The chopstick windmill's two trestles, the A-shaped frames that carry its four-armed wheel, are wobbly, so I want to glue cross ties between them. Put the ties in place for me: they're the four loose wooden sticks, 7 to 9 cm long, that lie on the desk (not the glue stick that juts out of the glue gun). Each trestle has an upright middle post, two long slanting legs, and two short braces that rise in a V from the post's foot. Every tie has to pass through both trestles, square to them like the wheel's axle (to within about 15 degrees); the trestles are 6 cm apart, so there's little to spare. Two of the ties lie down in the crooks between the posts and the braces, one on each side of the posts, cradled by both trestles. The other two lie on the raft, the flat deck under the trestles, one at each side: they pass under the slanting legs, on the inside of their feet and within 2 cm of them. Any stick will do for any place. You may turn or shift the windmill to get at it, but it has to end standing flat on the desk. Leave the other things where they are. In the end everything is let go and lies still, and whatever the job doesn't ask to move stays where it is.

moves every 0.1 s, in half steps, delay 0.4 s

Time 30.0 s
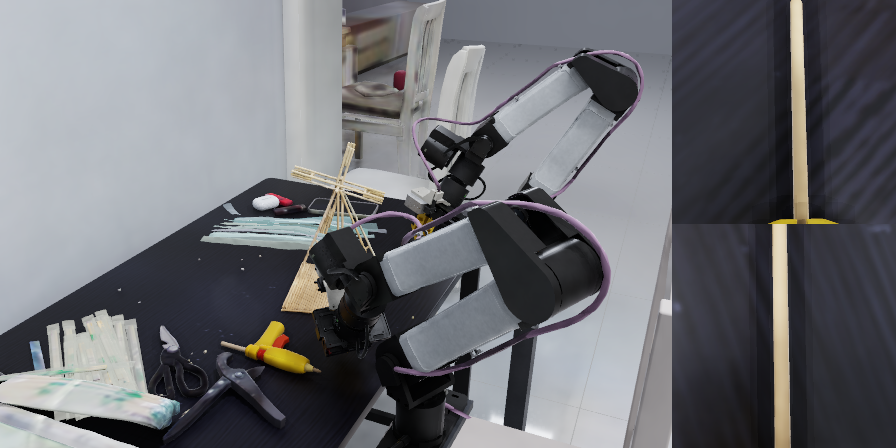C523 R543649576445580475431474567002 L504649486484575564595495530003

R406442505513446557498 L453430562539542528498
R412444501511448557498 L451432560537540528498
R432448501510460549498 L457438552533532528498
R440450499508464544498 L462444546529528528498
R448452499504466540498 L466450538527522525498
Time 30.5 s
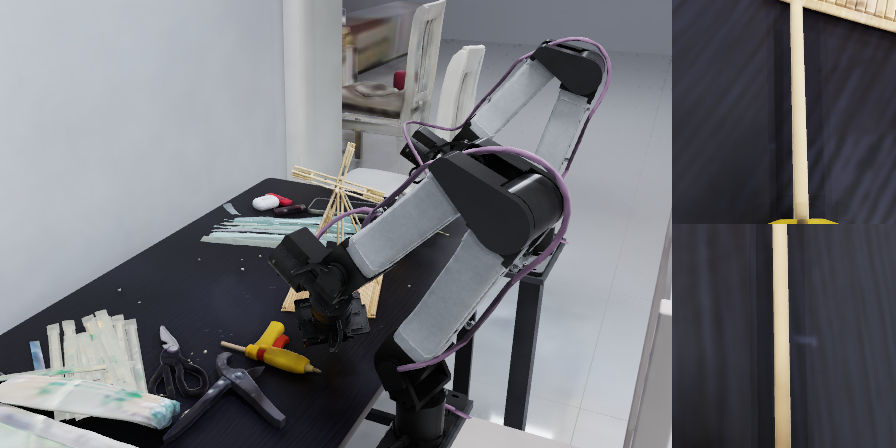C523 R530649576440572465422455543002 L501646491501570572599489510003

R448456501504468536498 L466454536523518521498
R454458504502472534498 L466458532521516519498
R464460500501478528498 L468460530519512519498
R468462500501480526498 L471462529519510519498
R468464500499480526498 L473464527517508519498
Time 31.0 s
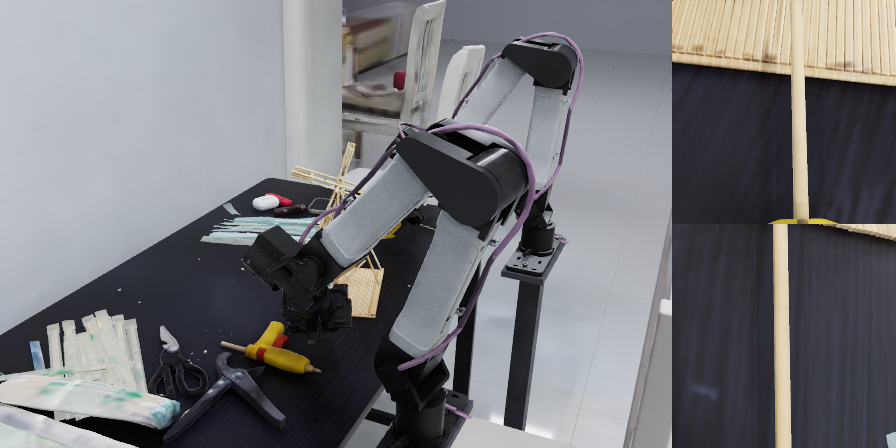C523 R521647577436562455424440524002 L498643494510563577599492494003

R466464502499480526498 L471464527517508519498
R468466504499482526498 L469464526517508519498
R474466503499484524498 L469464526515506519498
R478466503499488522498 L473468523513504517498
R480468503497490518498 L481478517509502512498
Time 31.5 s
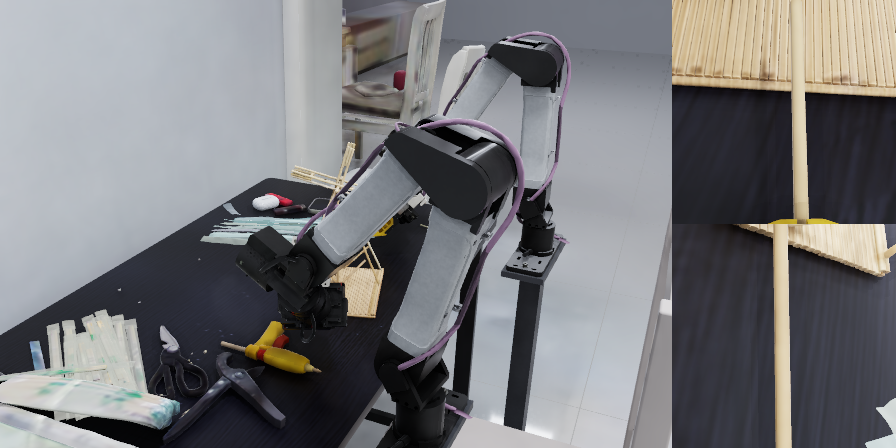C523 R517646577436558449427434516002 L497642495513561578599492489003

R482468503497492516498 L488488509508502506498
R482468503497494516498 L494494506
R484470503497494514498 L496496504
R488474503497494512498
R492482502500496508498
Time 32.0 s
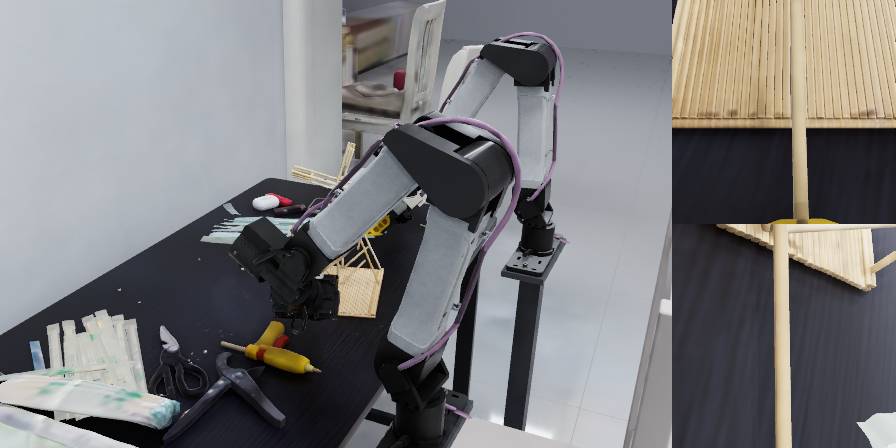C523 R515645577437555446429430512002 L494639498512558581599499486003

R496492500
hold
hold
hold
hold
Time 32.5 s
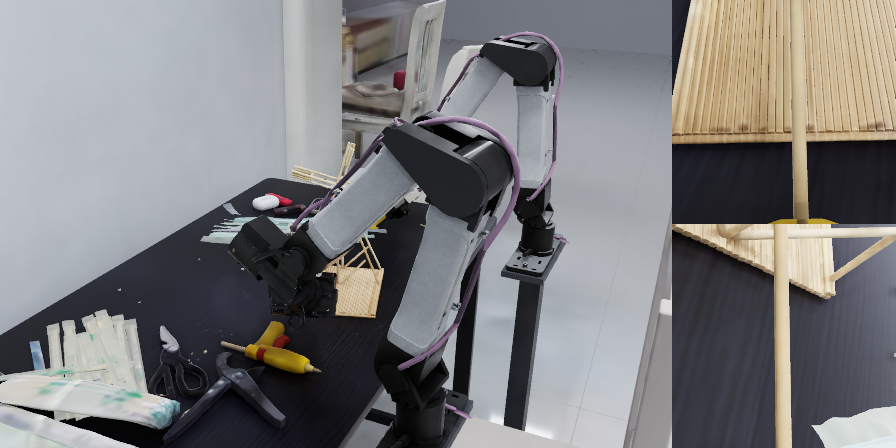C523 R512642578435551444433426511002 L493637499511556582599501485003

R500502498 L502504504
R498502494502504500498 L501506510
R495506482508510498498 L504512536
R493510472514518497498 L507518560
R494512458512520495498 L508524581
R490508463510520497498 L497526588498492504498
R489504487508520498498 L483512563500488508498
R489504489506518498498 L479506565501486510498
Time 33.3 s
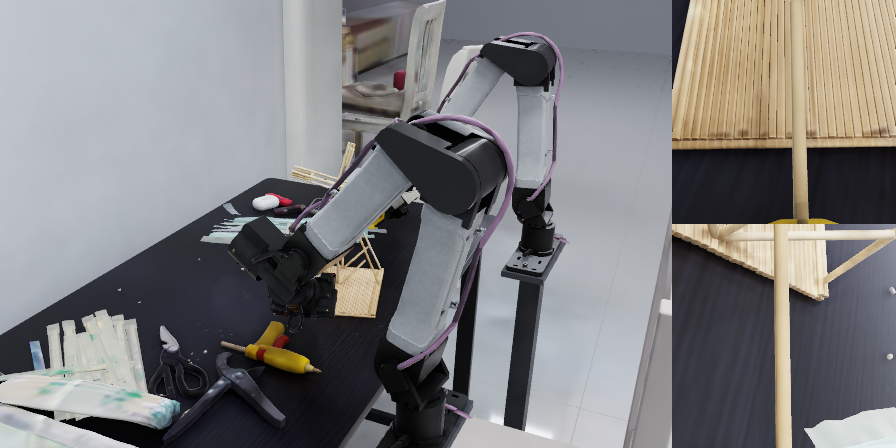C523 R512642576434551445434425510002 L494639501513556582599500484003

R489502481504514500498 L482504571503486510498
R492502468502510500498 L492506578502488506498
R492502462500510500498 L500500576502490506498
R492504466500510500498 L496492570502488506498
R490506467500510500498 L497490568502488506498
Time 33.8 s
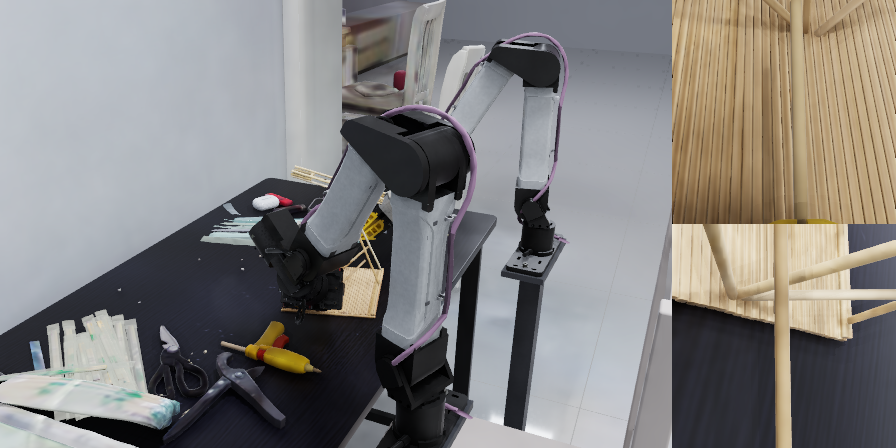C523 R511644568433555450433426509002 L496643515516556581598498482003

R493506482502512500498 L494496546500488504498
R495514488502512500498 L496500538500490504498
R496520492500512498498 L498504534500490504498
R496522492500510498498 L502504536500492504498
R496522494500508498498 L504506532500492504498
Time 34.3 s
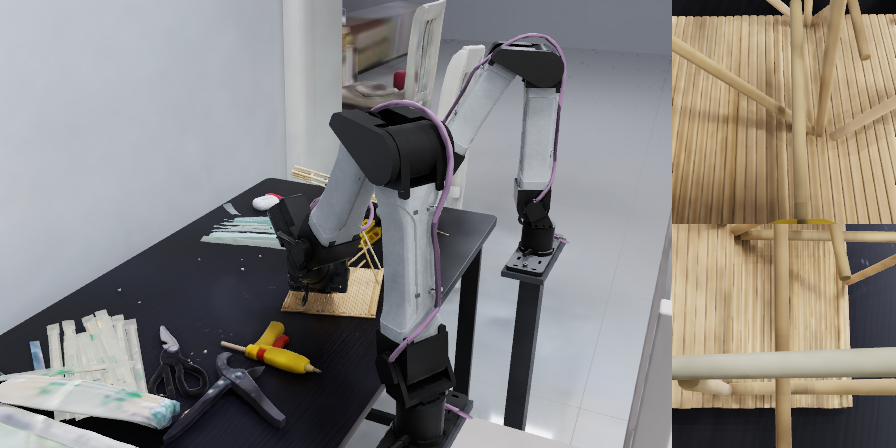C523 R509644559433555450434426508002 L499643529515556582598499482003

R496520498500508500498 L501508524500490504498
R496520500500508500498 L499510520500490506498
R500516500502506498498 L497508516500492506498
R498514500502506498498 L497508514502492506498
R498516502502506500498 L495510512502490506498
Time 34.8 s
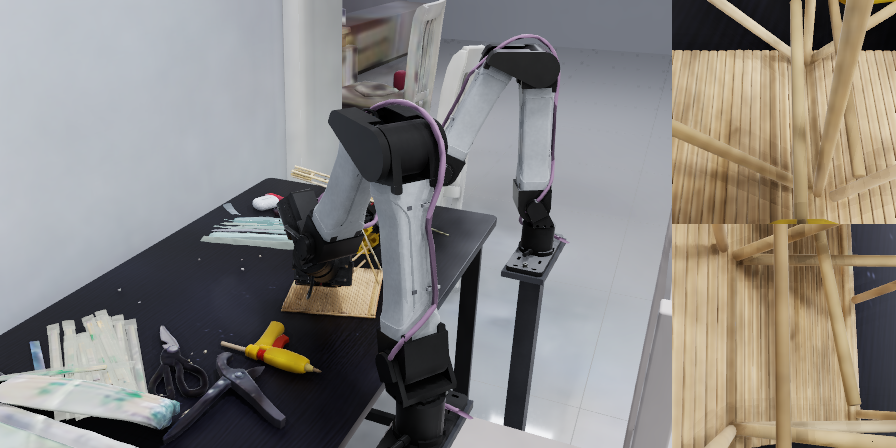C523 R508646557432555451434426510002 L500644534514556582599499484003

R498516502 L497512512502490504498
R498514500 L498512508500490504498
R500510500 L498512504500492504498
R502508500 L498510502500492504498
R502508500 L498510500500494504498
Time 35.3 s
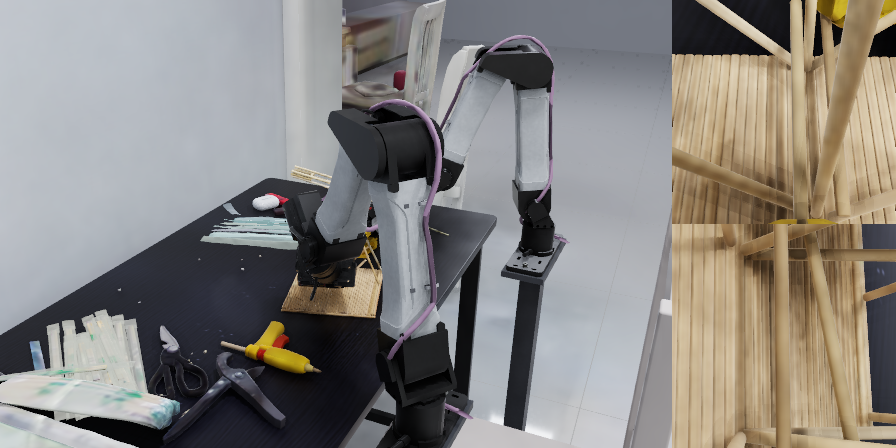C523 R507648556432555452434426510002 L501646536513556582599499485003

R504508500 L500510498498494504498
R504508500 L500510496498494504498
R504508502 L500510496498494504498
R502508502 L500510496
R502506502 L500508496
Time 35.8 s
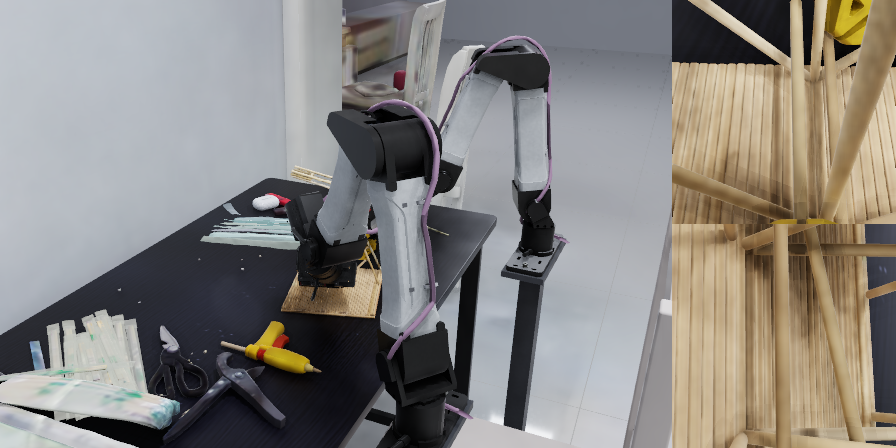C523 R506648556431555452434425510002 L501646537511555583599500487003

L498506498
hold
hold
hold
hold
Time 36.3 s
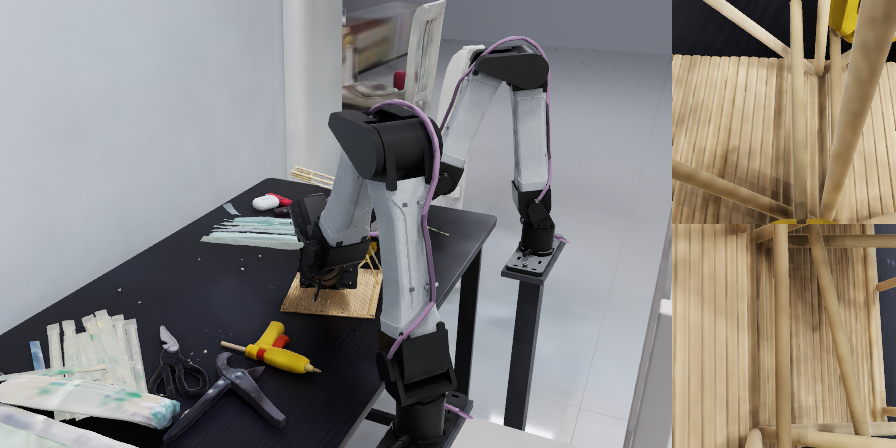C523 R507649556431555454434426511002 L501647537508556582599501489003

hold
R500498500500500500514 L502500498500502498514
R500498500500500500508 L502500498500502498507
R500498500500500500505
hold
hold
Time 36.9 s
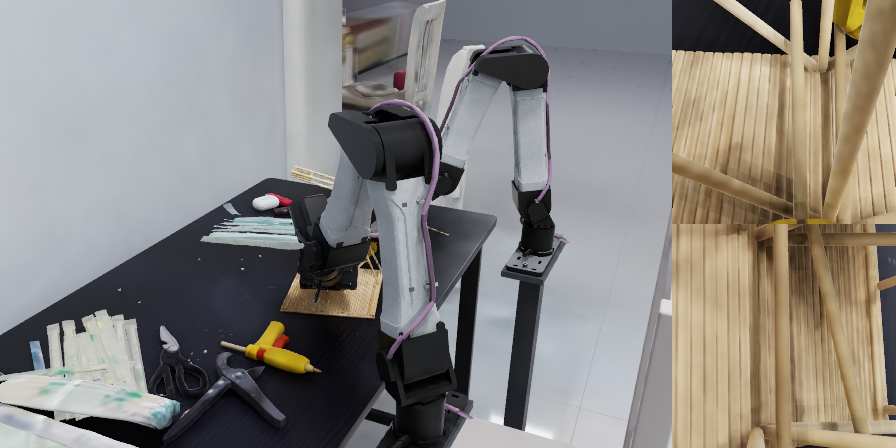C523 R507650557430555454434426511004 L501647537508556582599502490004

hold
hold
hold
hold
hold
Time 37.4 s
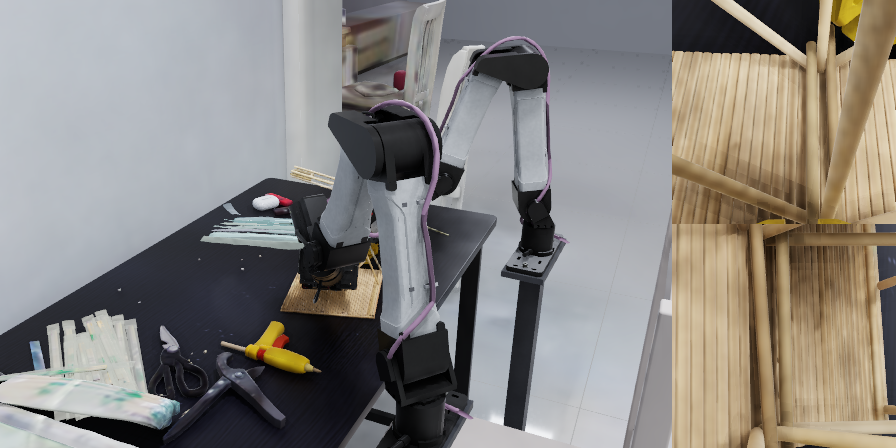C523 R507650557430555454434426511010 L501647537508556582599501489009

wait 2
R500498504
R503492522498502500500 L499498488
R506484540496502500500 L497494478
R513468559490508501500 L496484460498498502500
R518458569486512503500 L489466447
R519462553486508503500 L486456455504496504500
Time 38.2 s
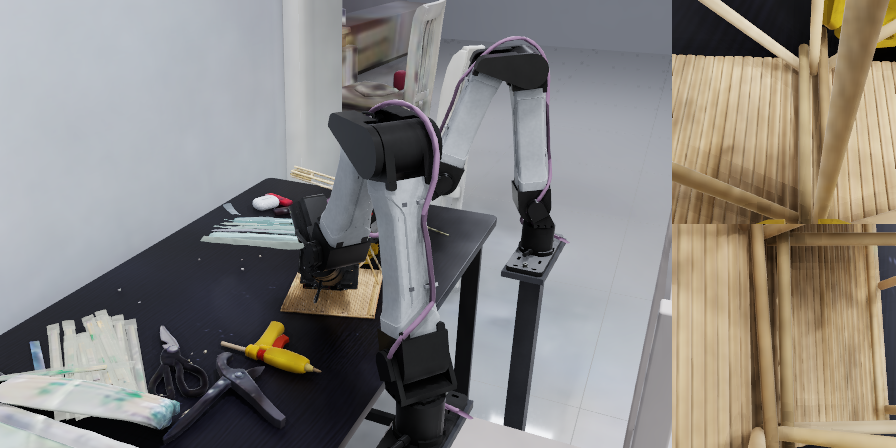C523 R507650557431555454434426511010 L502647537509556582599501488009

R530476538486514495500 L485458445504490504500
R539488524485524489500 L485468433502482502500
R547494518483534483500 L484478417498472502500
R547498522483546481500 L478480419498462502500
R543504524483552479500 L470484422496454502500
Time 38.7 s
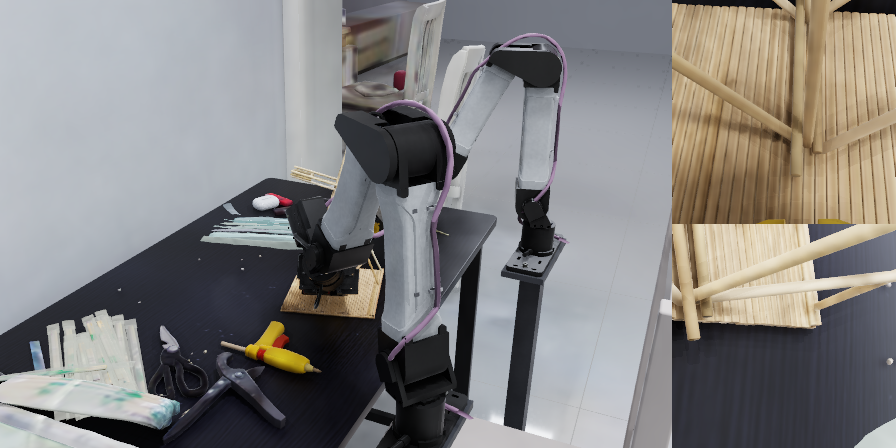C523 R508643569425551459437425521010 L501645529508557582600500491009

R543510526483556477500 L466490420496450502500
R543512524483556477500 L462492418494448502500
R545512528483558477500 L462496414494446500500
R547514530481558477500 L462496412494444500505
R548516533481558477500 L465500410492444498505
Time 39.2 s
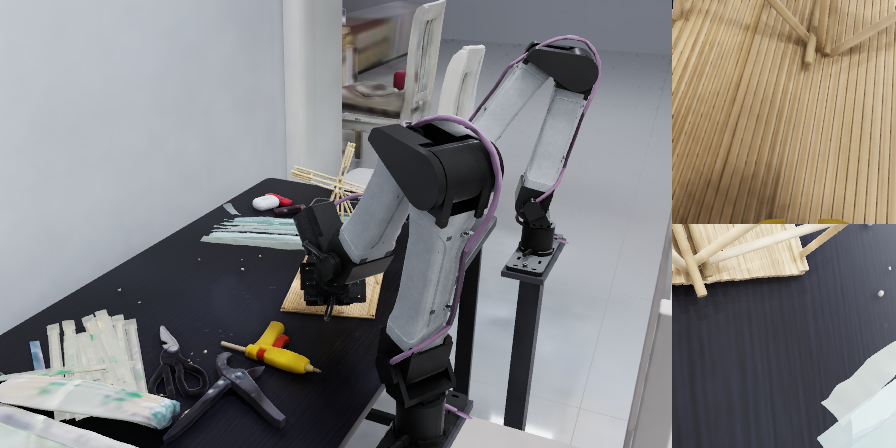C523 R516639572420553471440432541010 L500642513494558582600500507009

R550518531479558479504 L467504406490444495500
R552518531479558479500 L469506404490444495500
R552518531479560481500 L471514400488444493500
R552518531479560481500 L475518397486444491500
R552516531477560483500 L475520395485444489500
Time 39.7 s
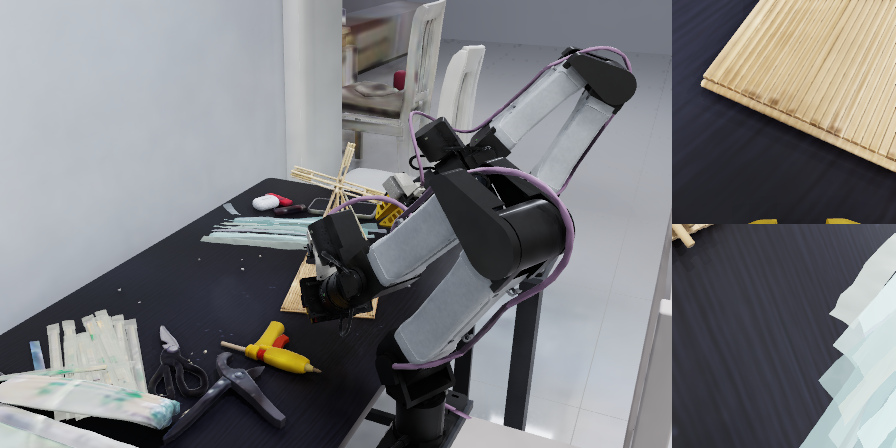C523 R523638574419558489449441562010 L496640500473558577595501532013

R554514531477560485500 L477518395485446489500
R552508533479560489500 L481520395487446489500
R550504531478558491500 L483514395488448491500
R549500531478558493505 L485510397488448491505
R547496530478558495505 L485508399488448491505
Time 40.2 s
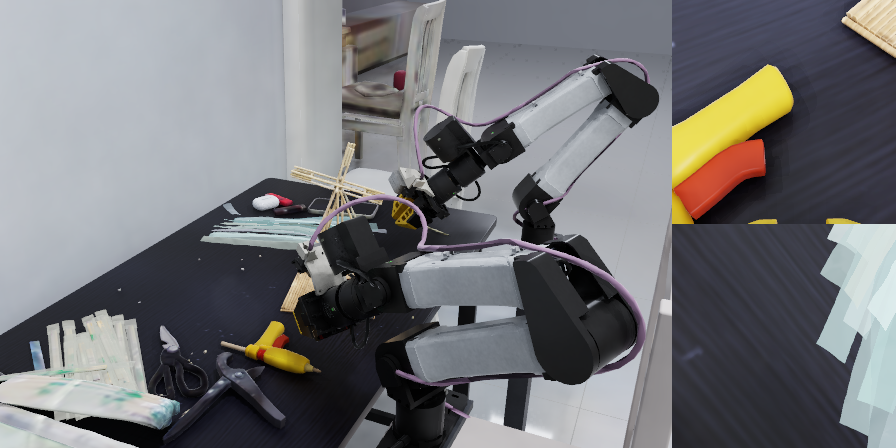C523 R532638577425566508470456585014 L491638483450559564579500561013

R545490530480558499500 L487502403490450493500
R545488530480558501500 L485488405494452498500
R547488530480558501500 L483480407496454500500
R547488528480558501500 L484476413496458500500
R500500500500500500500 L500500500500500500500
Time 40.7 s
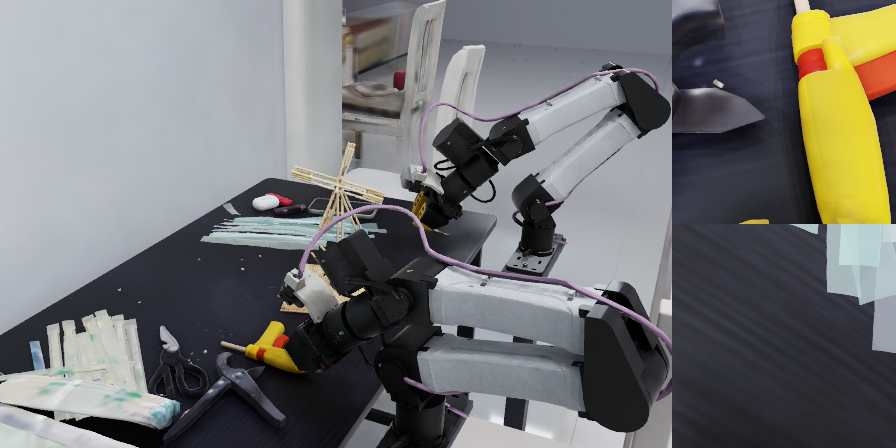C523 R541640580434572521498470595018 L487641465437565543556499583017

R500500500500500500500 L500500500500500500500
R494498500 L492496500500492502500
L492494500500492504500
L492494500500492504500
L488490493500490506500
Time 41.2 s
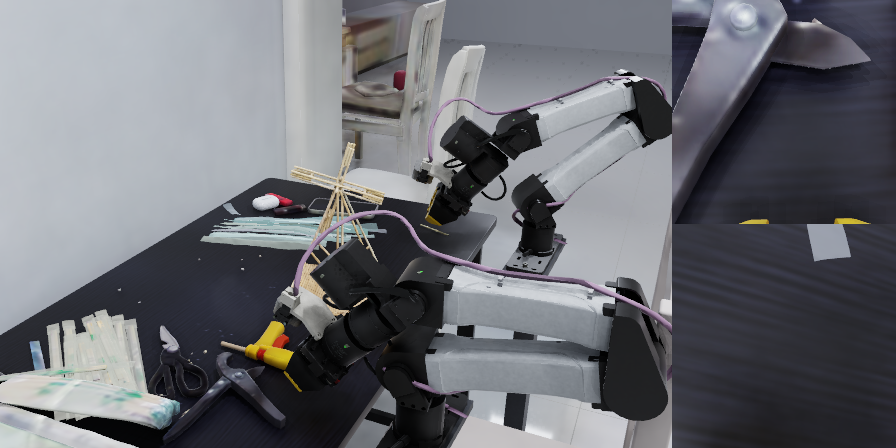C523 R547639583440574529521480596018 L487643458435569533545499589017

L486490491500490508500
L486490491500492508500
L488490493500492508500
L490490495500494506500
L492492498500496506500
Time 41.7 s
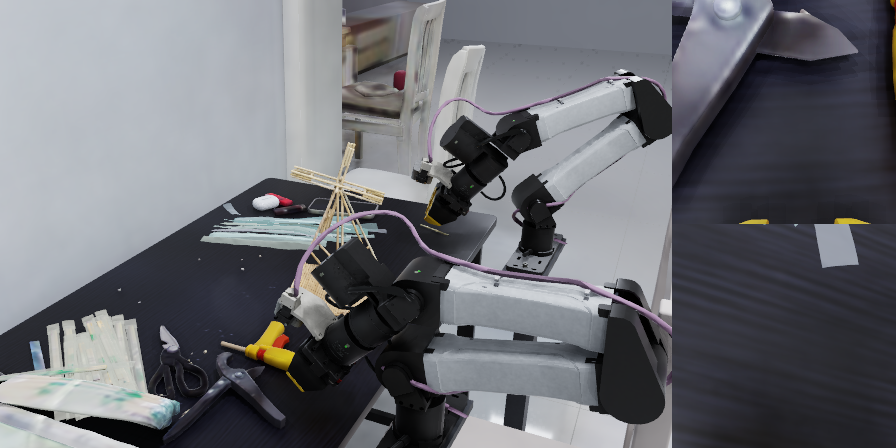C523 R547639582439574528520480596018 L488644458437570533545498590017

L494494498
L496496500
hold
hold
hold
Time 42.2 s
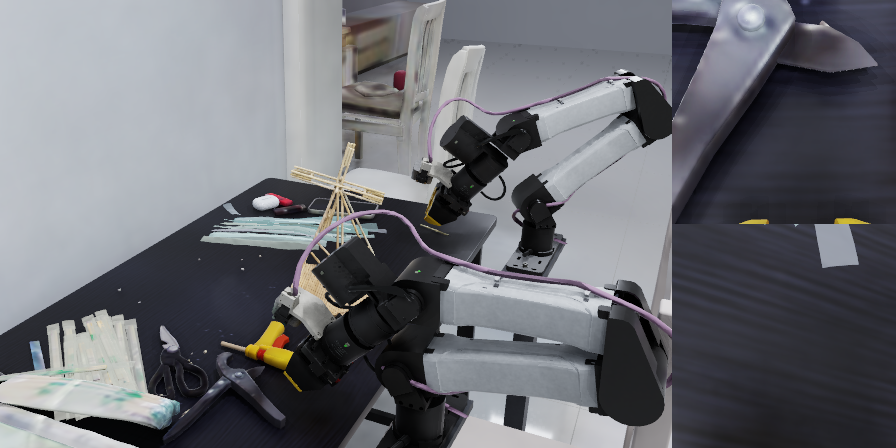C523 R547639582439574528520480596018 L486643458434569531542499591017

hold
L498498502
L496496504498502498500
R508500504498510500500 L477482511494502492500
R514500507494516500500 L461468520491502486500
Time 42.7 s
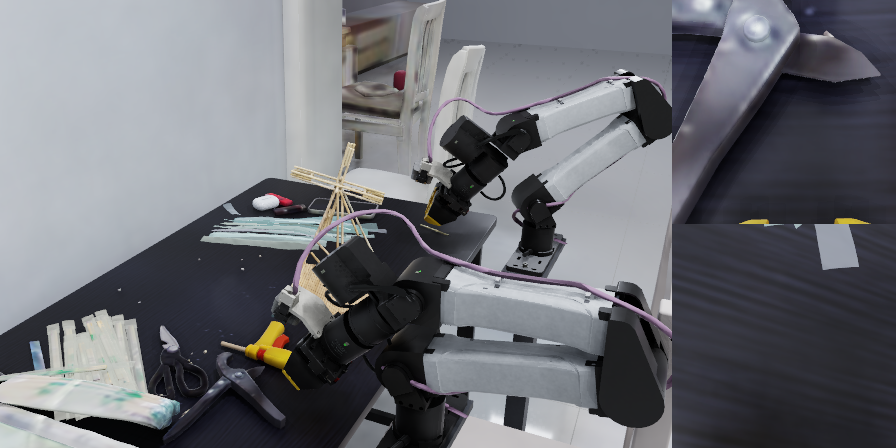C523 R547639582439574528519479596018 L486642458433568530541500591017

R525498513490528501500 L441446515493496488505
R537496518488538501500 L423428508496492498505
R543494522486544503500 L423436476500480506500
R543492522486546505500 L435454447500470506500
R535490520488540503500 L457472448500474504500
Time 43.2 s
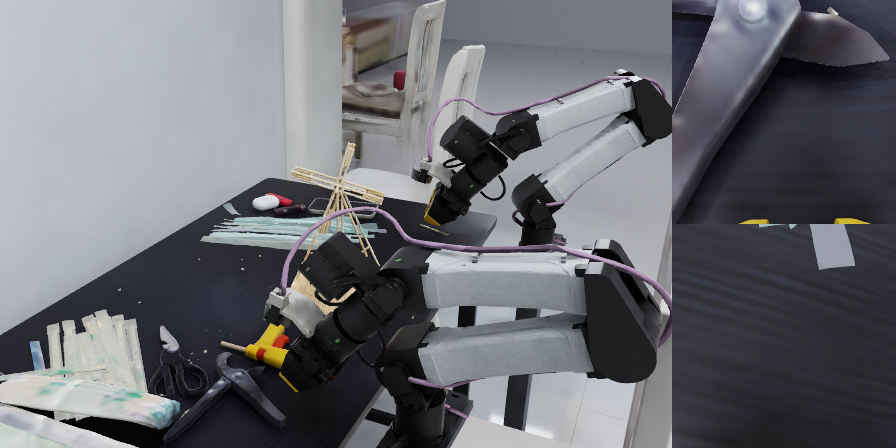C523 R547639583439574529522481596018 L484643458441576527541500591019

R535490520490540503500 L473480443502476502500
R537486520490542505500 L481480435502472504500
R533484518492536506500 L485480441502476504500
R531482518492536508505 L501484446502478506500
R529484518492534506505 L513488449504480506500
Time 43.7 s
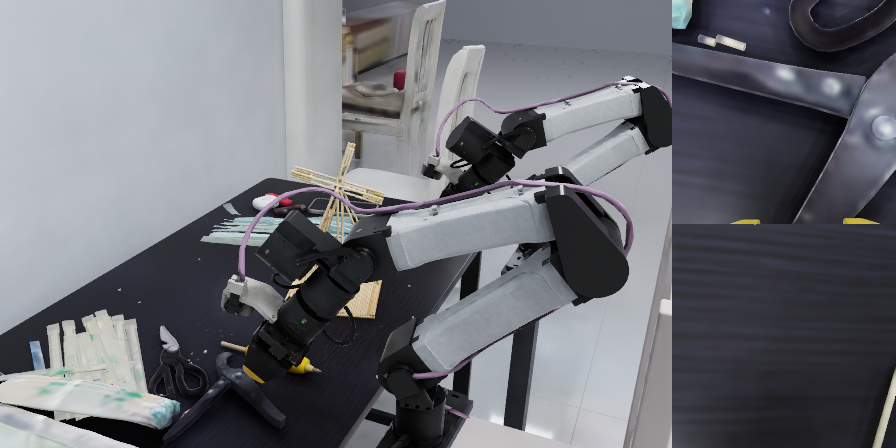C523 R553639585445575535543489590018 L473637451438577514524502597022

R529484518494532506500 L521492447504480506500
R525484515496526506500 L524508465502488498500
R521484513498522506500 L527518477502492492500
R517484511498520504500 L525518483504494492500
R515484511500518504500 L523512479504492494500
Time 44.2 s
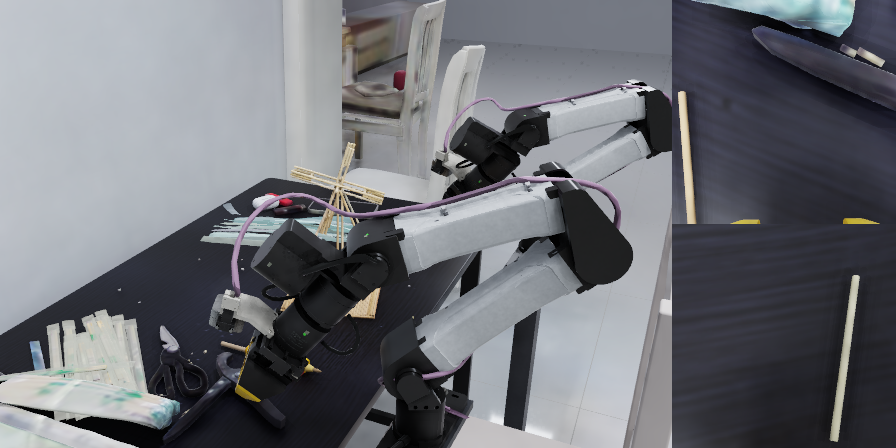C523 R557639588450576540559496581022 L471633436432573499501502600022

R513484511500516504500 L521510483504496496500
R513484511500514502500 L518512491504498496500
R511484511502512502500 L516512493504500496500
R511482511502512502500 L516512495504500496500
R510484509502510502500 L512510499
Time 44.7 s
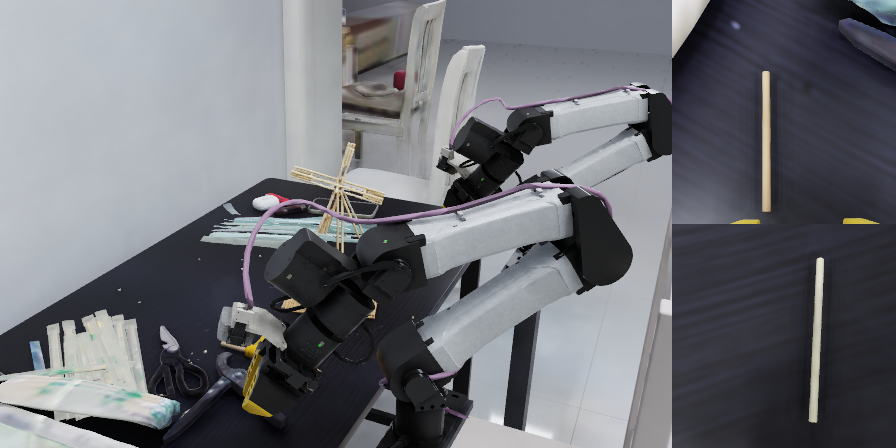C523 R559638589452577543567500574022 L473633429431572492490502599022

R510484509502510502500 L512508501502502496500
R510484509502510502500 L512508501504502496500
R508484508502508502500 L512508503504502496500
R506486506502506502500 L510510505504502494500
R504492504 L507510510504504494500
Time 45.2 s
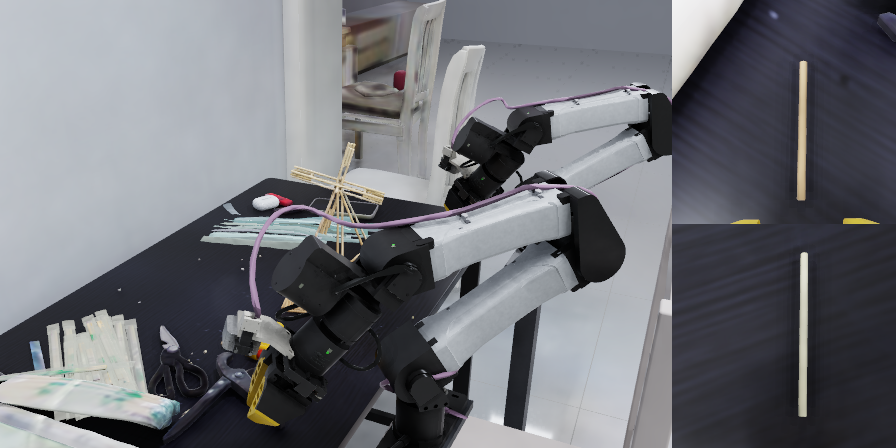C523 R560638589454577544570501572022 L475634426431571489485502599022

R504498504 L507510510504504494500
L508510508504504494500
L508510506504504494500
L506508508504504496500
L504506506
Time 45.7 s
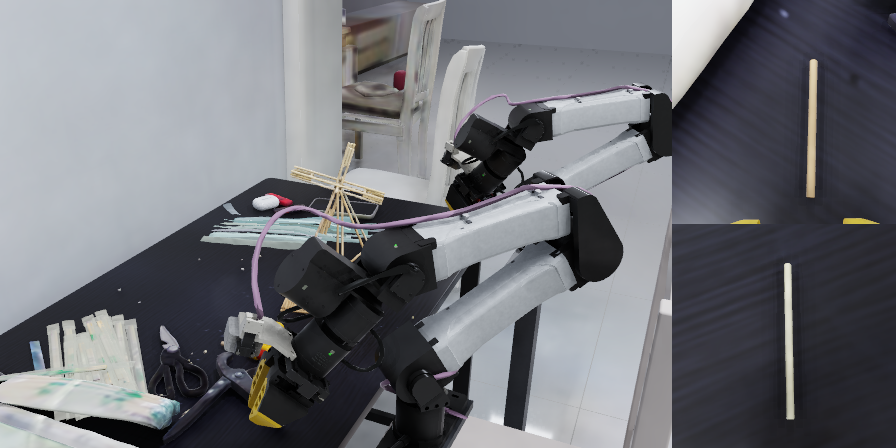C523 R561636590455576546572501569022 L475634425431571487484502599022

L502504504
hold
hold
hold
hold
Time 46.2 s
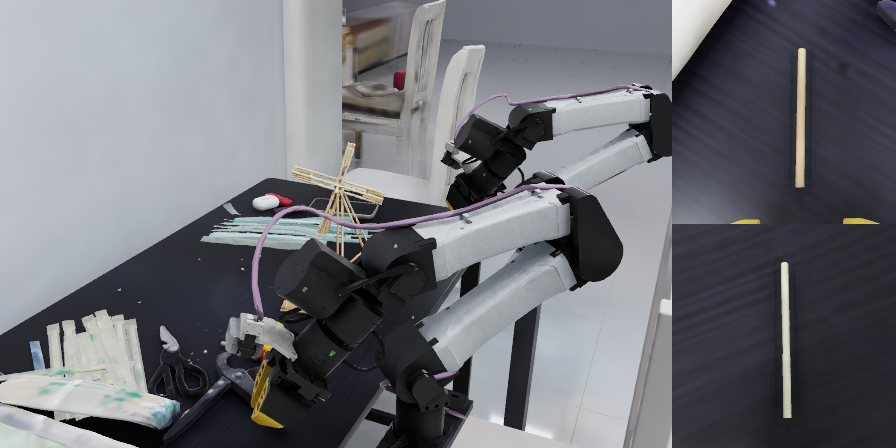C523 R561636590455576546572501569022 L476635426432572490486500599022

R498502500 L498504498
R498506500 L498506498
R494526506 L488524497498500504500
R490546509 L478538495498502508500
R487562511 L470546494495502512500
R486564507 L464536492495502516500
R480552503498494502500 L458516492493502522500
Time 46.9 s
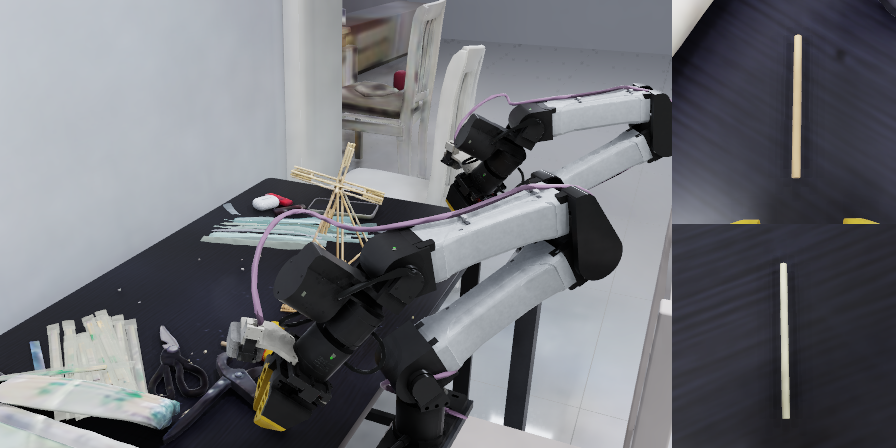C523 R561636590455576547572501569022 L477636426433574491486500599022

R480536499498492504500 L460496490493500522500
R482532497498494504500 L462490492493500522500
R486530499498496504500 L466490492495500520500
R492534498 L472498495495500516500
R494532498 L476500495497500512500
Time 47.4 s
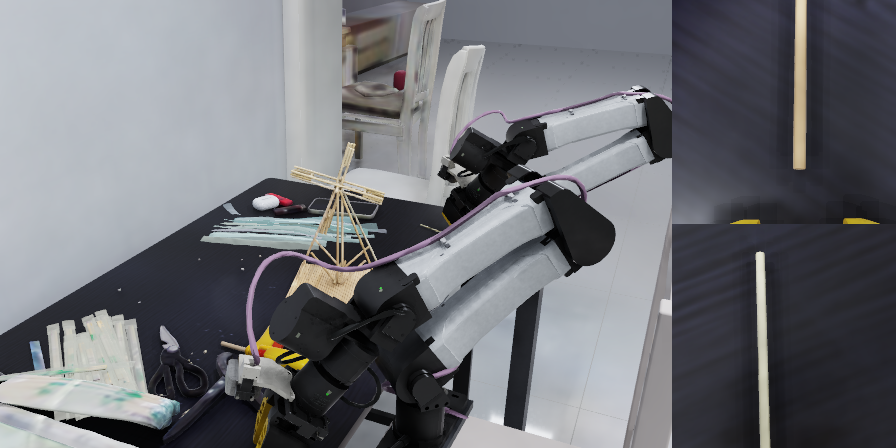C523 R560645594456576548574499568022 L476649426434575491486499599022

R494530498 L476496495497500512500
R496530498 L478496495497500512500
R498530496 L482498497497500510500
R498524494 L488500499498500508500
R500520494 L492500502
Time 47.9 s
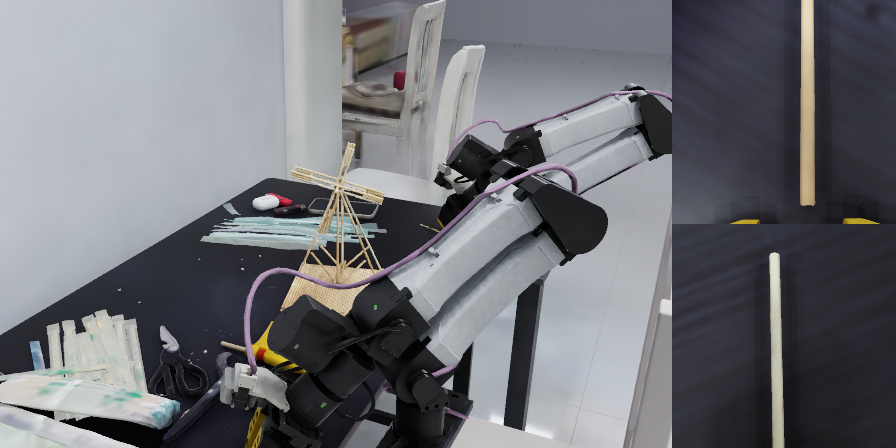C523 R558649594455575548573501568022 L473652425431572490487500599022

R500518494 L496500502
R504520494
R504520494496496496500
R506520494496496496500
R504516494
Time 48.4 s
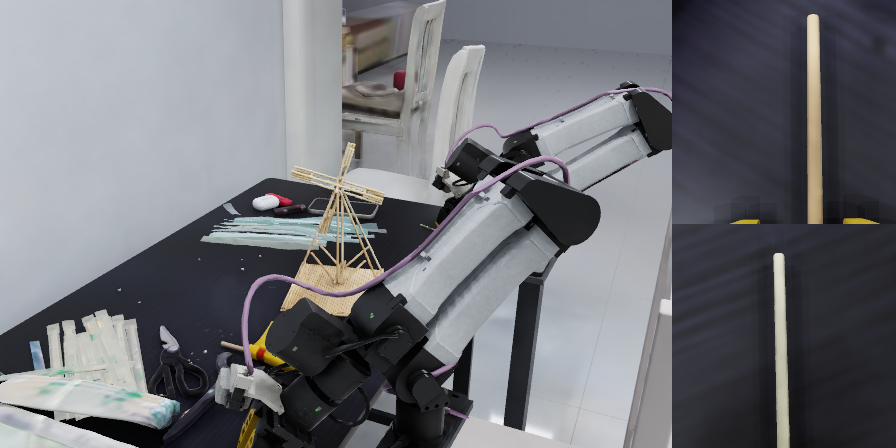C523 R557650595454575548573501568022 L471652424428569490487501599022

R502508496
R500504498
R502504498
R502504498
R504504498
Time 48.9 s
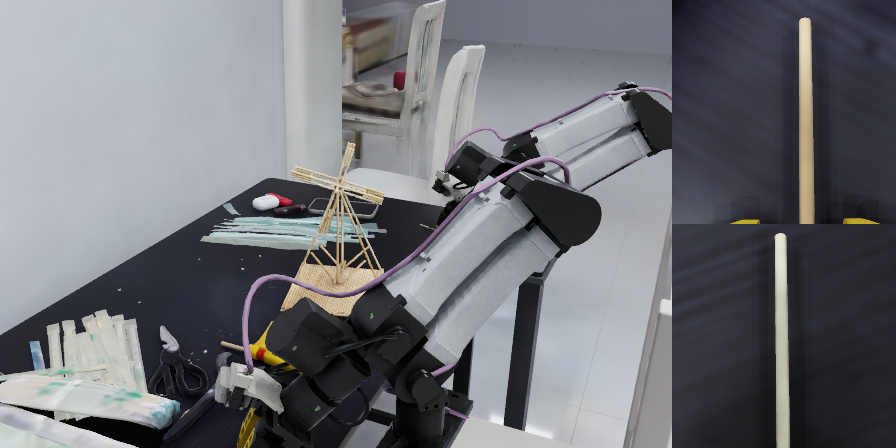C523 R558652594454575547572501569022 L471652425428568490487501599022

R504504498
R504504498
R504504498
R504504498
R504504498
R504504498
R504504498
R504504500
R504504500
R504504500
R504504498
R504504498
R504504498
R504504500
R504504500 L498496500
R504504498 L498492500
R504504498 L496494502
R504504500 L496498502
R504504500 L496500502
R504504498 L496504502
R504504498 L498504502
